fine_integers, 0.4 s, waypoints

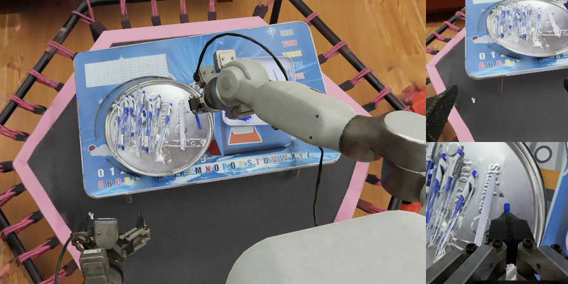R 651 1 45, 30 24 -92, 8 -97 -23, 4. L 410 217 128, 78 -10 -61, -13 -99 0, 100. Camera 22 93 1262, 41 -9 -91, -21 -98 0
65055,56,4491,-28639,-689,-4614,355,40974,21747,12819,27634,-1880,13571,10040

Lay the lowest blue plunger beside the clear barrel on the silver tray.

65025,880,2891,-28388,2109,-4554,0,40974,21747,12819,27634,-1880,13572,10040
